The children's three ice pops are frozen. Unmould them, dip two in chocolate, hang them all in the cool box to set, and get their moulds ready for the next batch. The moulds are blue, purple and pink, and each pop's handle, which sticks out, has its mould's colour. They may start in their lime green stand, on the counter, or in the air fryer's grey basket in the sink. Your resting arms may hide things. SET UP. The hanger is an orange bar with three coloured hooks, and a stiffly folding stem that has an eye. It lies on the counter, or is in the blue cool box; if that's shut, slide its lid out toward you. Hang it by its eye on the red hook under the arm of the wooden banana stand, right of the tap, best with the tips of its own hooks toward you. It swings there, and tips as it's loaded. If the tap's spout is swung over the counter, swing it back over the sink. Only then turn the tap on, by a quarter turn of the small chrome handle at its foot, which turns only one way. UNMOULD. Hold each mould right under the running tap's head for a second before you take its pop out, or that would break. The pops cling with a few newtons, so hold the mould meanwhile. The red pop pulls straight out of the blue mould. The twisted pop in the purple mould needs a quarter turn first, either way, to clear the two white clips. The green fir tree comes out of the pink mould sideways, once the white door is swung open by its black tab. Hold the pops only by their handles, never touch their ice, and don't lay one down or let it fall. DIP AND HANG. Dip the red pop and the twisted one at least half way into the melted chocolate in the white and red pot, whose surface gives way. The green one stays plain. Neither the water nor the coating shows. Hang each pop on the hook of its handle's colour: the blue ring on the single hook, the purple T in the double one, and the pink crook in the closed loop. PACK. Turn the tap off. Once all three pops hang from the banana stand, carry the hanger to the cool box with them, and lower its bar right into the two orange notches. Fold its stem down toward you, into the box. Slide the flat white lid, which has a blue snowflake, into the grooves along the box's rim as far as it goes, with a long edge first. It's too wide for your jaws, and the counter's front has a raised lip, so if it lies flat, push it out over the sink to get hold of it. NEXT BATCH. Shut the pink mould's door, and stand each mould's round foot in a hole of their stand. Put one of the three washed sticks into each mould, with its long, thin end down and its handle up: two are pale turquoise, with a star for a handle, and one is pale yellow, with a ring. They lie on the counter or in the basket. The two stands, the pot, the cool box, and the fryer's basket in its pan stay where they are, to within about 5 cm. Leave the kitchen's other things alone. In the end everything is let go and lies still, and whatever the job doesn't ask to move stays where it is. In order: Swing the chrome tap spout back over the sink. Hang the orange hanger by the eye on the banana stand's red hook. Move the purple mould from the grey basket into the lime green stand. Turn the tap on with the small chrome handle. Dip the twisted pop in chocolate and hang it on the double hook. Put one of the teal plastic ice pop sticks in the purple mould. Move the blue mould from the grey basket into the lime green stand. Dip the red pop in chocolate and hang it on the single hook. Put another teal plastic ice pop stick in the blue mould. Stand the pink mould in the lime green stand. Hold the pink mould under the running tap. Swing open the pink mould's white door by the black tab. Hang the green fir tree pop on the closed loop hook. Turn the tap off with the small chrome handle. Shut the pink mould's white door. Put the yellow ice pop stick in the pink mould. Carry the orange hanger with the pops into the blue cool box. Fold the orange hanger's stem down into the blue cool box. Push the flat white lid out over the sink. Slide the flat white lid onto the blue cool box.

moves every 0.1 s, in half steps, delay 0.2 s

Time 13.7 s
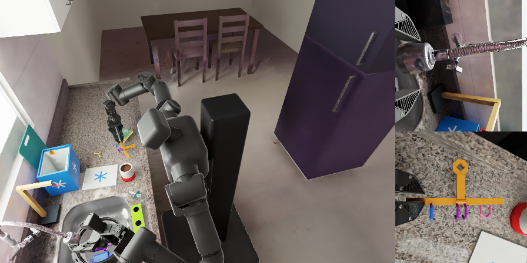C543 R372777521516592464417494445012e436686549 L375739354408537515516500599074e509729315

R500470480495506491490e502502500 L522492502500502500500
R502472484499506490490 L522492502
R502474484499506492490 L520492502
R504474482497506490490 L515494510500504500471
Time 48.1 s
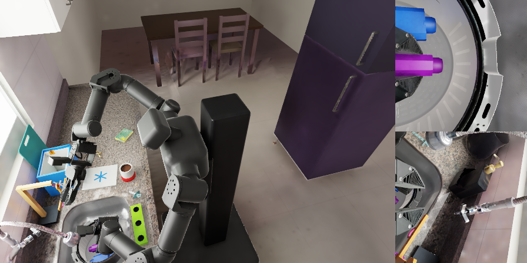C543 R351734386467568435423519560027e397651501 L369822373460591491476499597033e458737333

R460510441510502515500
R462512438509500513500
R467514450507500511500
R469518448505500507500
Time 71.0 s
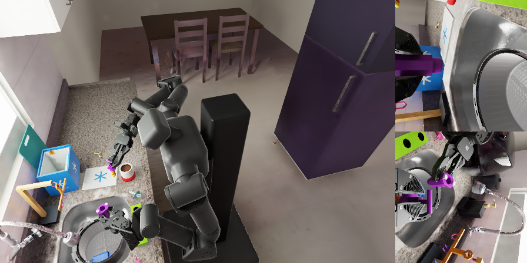C543 R393729436467543416407499536014e472693553 L390758390432546558435500424033e509753357

R503518549502496498490e543504489
R512518560502490500490e548504485
R504524573500492498490
R503518547
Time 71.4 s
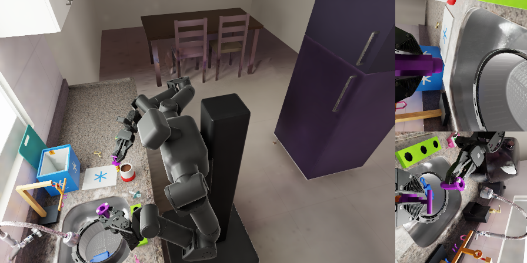C543 R395732445472543414405499530014e483693551 L390758390432546558435500424033e509753357

R502524542500498498490
R509532547500492500490
R504554541
R502564522
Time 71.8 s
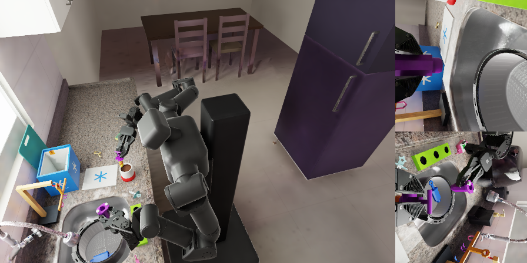C543 R396736457478544413403499524014e489693549 L390758390432546558435500424033e509753357

R503564506
R500558502
R500548498
R500528498
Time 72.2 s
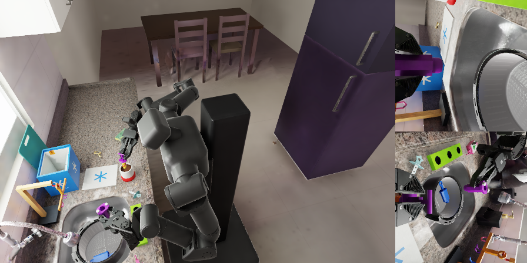C543 R396747462479544413403498523014e489695548 L390758390432546558435500424033e509753357

R500522500e496518498
R500524500e496518498
R500524500
R500520500
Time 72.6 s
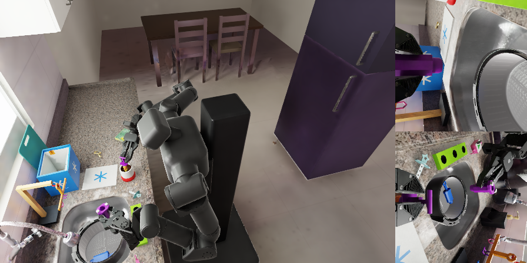C543 R397754461479544413403499523014e487697548 L390758390432546558435500424033e509753357

R498518500
R498518500
R498518500
R500516500
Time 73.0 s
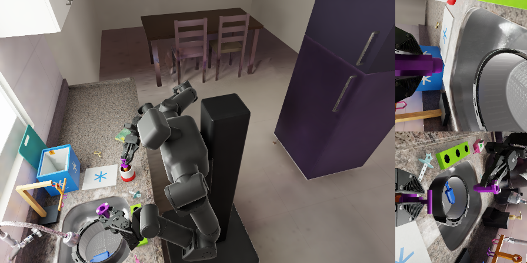C543 R397758462479544413403499523014e487699548 L390758390432546558435500424033e509753357

R500512500
R500506500
hold
hold
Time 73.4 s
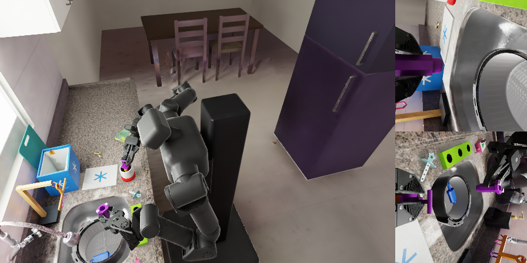C543 R397760462479544413403499523014e486700548 L390758390432546558435500424033e509753357

hold
R498458500
R498414500
R498398498
R498408498
R491438489500504500490
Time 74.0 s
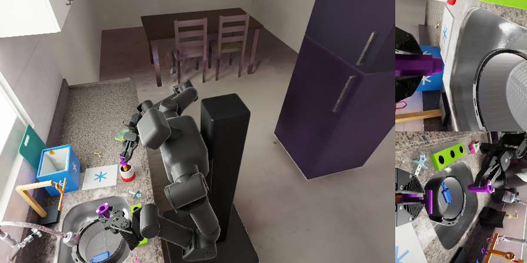C543 R396752461479543412403500523014e488697548 L390758390432546558435500424033e509753357

R484466482500510502490e504506496
R471492467500520500490e492518499
R459504451500526500490
R460512441498526500490
